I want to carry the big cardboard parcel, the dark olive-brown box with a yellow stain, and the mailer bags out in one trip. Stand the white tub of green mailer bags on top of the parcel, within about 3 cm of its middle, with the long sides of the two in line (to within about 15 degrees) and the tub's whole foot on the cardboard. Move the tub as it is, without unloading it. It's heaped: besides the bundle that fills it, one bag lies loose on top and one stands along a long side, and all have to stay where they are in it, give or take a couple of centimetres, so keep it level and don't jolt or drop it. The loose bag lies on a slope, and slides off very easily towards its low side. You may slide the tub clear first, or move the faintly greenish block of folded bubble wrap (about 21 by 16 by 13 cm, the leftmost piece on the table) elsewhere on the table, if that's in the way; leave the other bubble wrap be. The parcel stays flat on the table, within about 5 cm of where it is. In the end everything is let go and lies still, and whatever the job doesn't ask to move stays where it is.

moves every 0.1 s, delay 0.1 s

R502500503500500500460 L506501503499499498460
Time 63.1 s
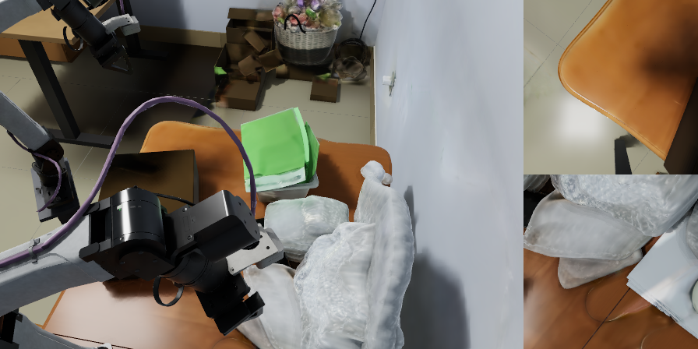C547 R491644325541588522549499413090 L411644480542588521547499412090

R503499506501500500460 L512501505498499497460
R506499511501499500460 L526503511495498493460
R509498517502499500477 L538504514492498490477
R510496517502500500486 L540502515492497488486
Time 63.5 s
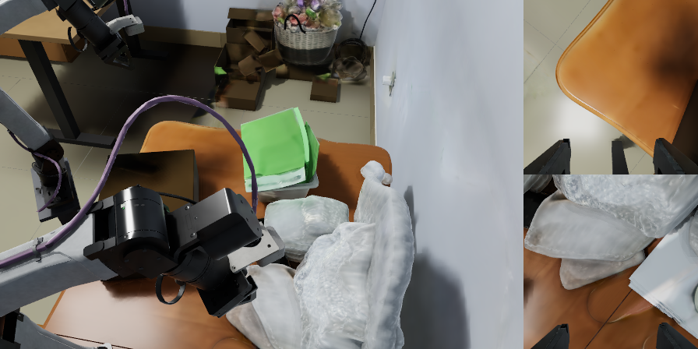C547 R491644326541588523549500413043 L413645481542588520548498412041

R512493519503500499500 L544498516492497485500
R512492520503501498500 L546495517492497483500
R511493522503500498500 L549494519492497482500
R511494524503500499500 L550496520491497482500
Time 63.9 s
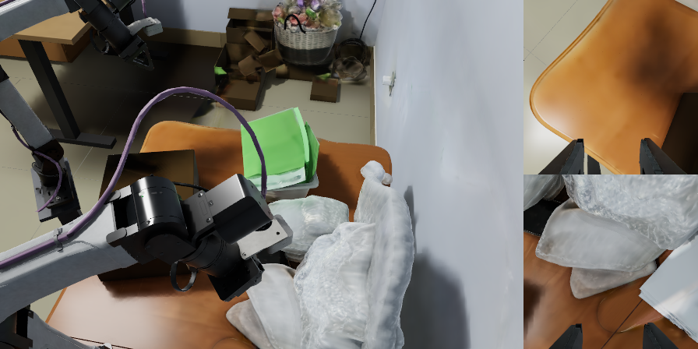C547 R494645332539589525551501414029 L424650485548587513549486414027

R512493525504501499500 L550497520490497482500
R512493526504501499500 L550496519489497481500
R511494527504501498500 L550497519489498481500
R510494528504501499500 L551498518489498481500
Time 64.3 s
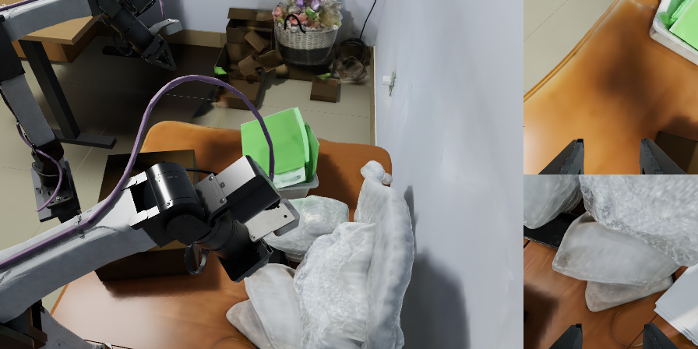C547 R497645340538588528553504415029 L438654491558582506550471418027

R509494529504501499500 L550498518489499481500
R509494531504501499500 L550499518488499481500
R508495532504501499500 L549500518487500481500
R508496531504501499500 L547499517487501482500
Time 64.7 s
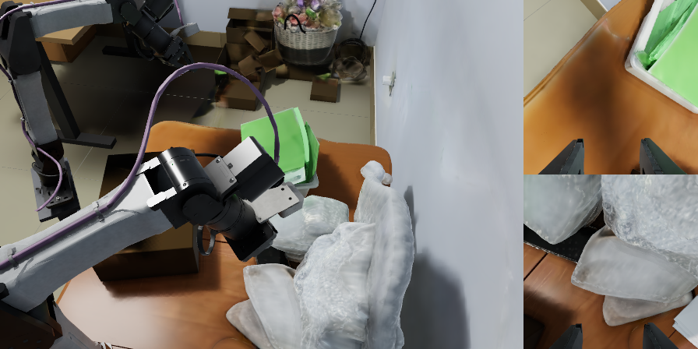C547 R499645350537588531554507416029 L453659496568573497547453425027

R507496533504501499500 L546501515487502482500
R506497535504501499500 L545503513486503482500
R505496533504501499500 L540502511487503483500
R504497535505501500500 L540506510486504483500
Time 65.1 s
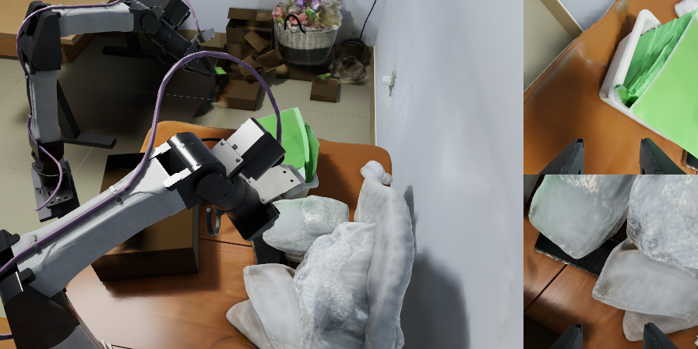C547 R499646360535587534556510417029 L465665499576564487541438433027

R503497537505501500500 L539507509486505483500
R503497535505501499500 L535505508488505484500
R500499538505501500500 L533509506486506484500
R499500540505501500500 L532511504485507484500
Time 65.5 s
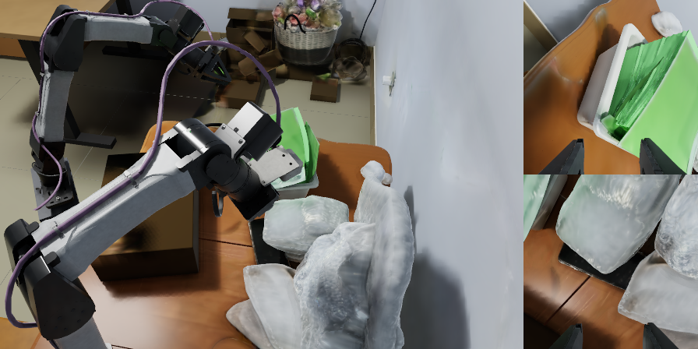C547 R499647371533587537557513419029 L475673501581553477533425443027

R499498536504501500500 L528507503487507485500
R498499538504501500500 L525512500487508486500
R496500539505501500500 L523513497486510486500
R496500535505501500500 L521510496488510487500
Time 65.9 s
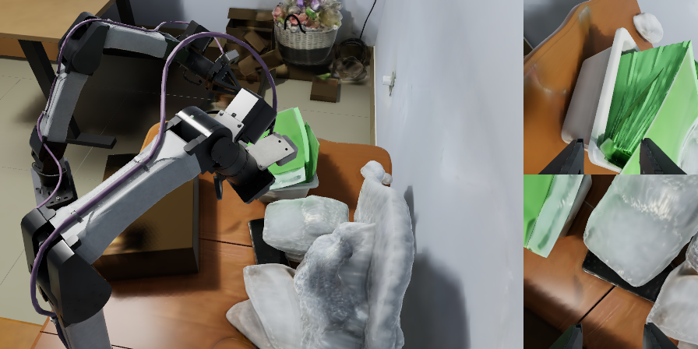C547 R497648383531586540558517420029 L482682502584542466524415454027

R493501536504501500500 L517515493487511488500
R494500535504501500500 L513514490488511489500
R494499534504501500500 L511512490489511489500
R495500527504501500500 L509508491491510490500
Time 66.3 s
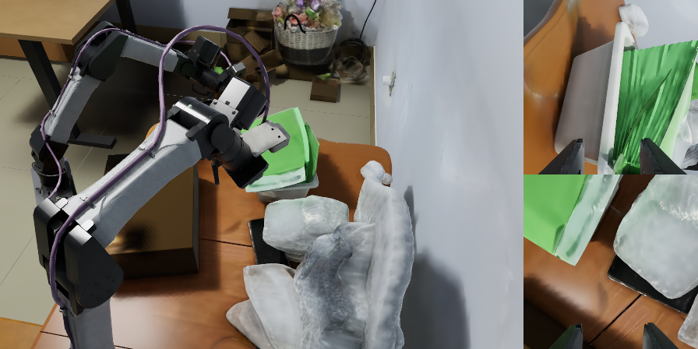C547 R494650392530585543559519421029 L486690501585532457516408464027

R497500522503502500500 L507504492493509491500
R498499518503502500500 L505501493495509492500
R498498518503501499500 L504501493496508493500
R498499516 L503502493496507494500
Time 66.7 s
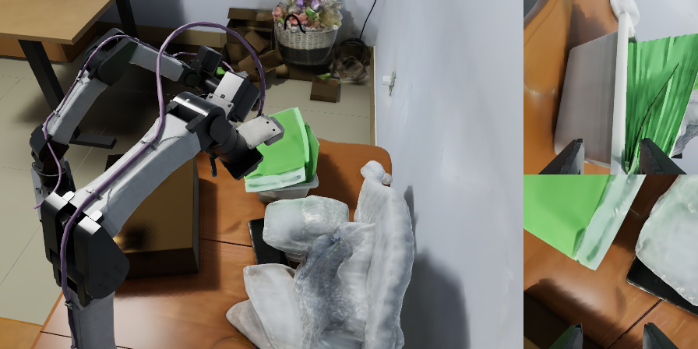C547 R491651399528585545559522422029 L488695500583523450509405471027

R498498514 L502504493496507495500
R499498514502501499500 L502505492496507495500
R500498513 L502505492497507496500
R500498513 L502505492497506496500
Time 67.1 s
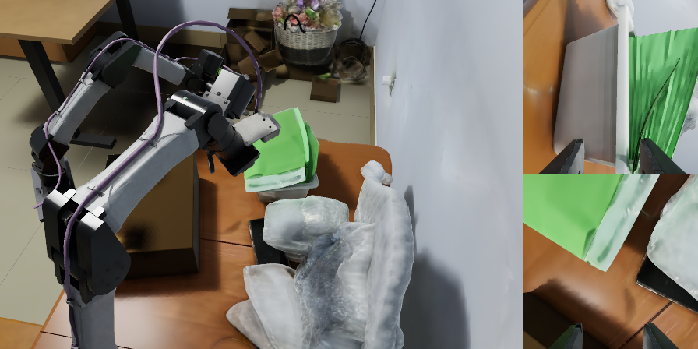C547 R490652402528584546559523423029 L488697499582520447507404474027

R500498511 L502502493498506496500
R501498509 L502500494498505496500
R502497507 L502499494499505497500
R503497505 L502498495499504497500
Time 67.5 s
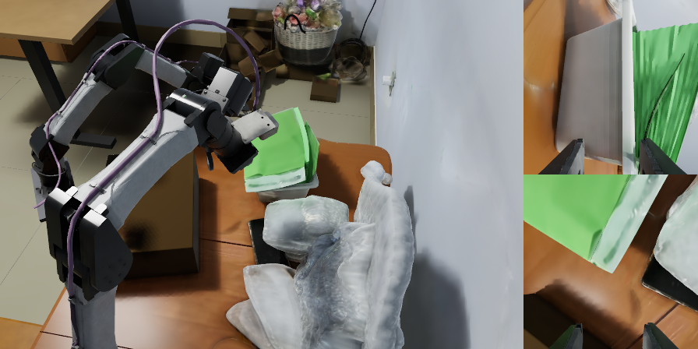C547 R489652404527584546559523423029 L488699498581518445505403476027

R503497505 L502498495499504497500
R503497505 L502499495499504497500
R503498505 L502500495499503498500
R501499503 L501499497
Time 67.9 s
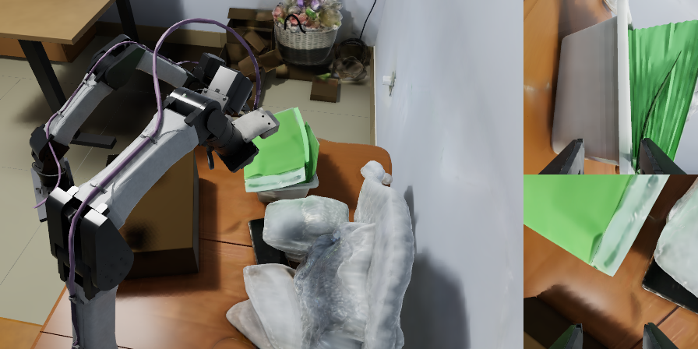C547 R489652405528584546558523422029 L488698498581516443503403477027

hold
hold
hold
hold
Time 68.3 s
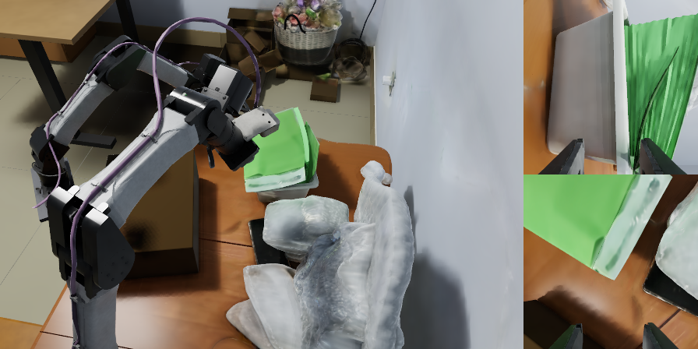C547 R490651406529583547558523422029 L489698497580515441502403478027

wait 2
L505501495501501501500
L510502489
L516503481500503502500
L518507476499503504500
